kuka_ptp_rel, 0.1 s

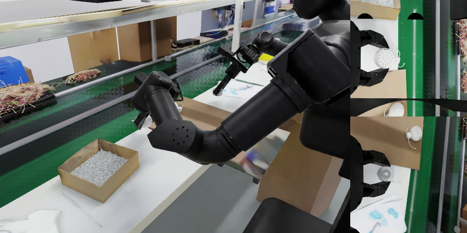R joints -24 -50 16 -107 -102 67 -52, 505 -280 72, 50 8 -86, 14 -99 -1, 52. L joints -41 36 -32 -93 104 60 68, 573 187 68, 50 0 -87, -1 -100 0, 65. Camera -88 802 610, 55 -67 -49, -78 -63 0

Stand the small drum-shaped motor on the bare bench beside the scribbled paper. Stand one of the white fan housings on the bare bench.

R: PTP_REL {A1 2.95, A2 -0.49, A3 -0.95, A4 -0.37, A5 3.77, A6 -1.55, A7 3.47}
R: GRIP(22.3)
L: PTP_REL {A1 1.32, A2 0.67, A3 0.08, A4 0.12, A5 -2.68, A6 -0.62, A7 -2.58}
L: GRIP(35.9)
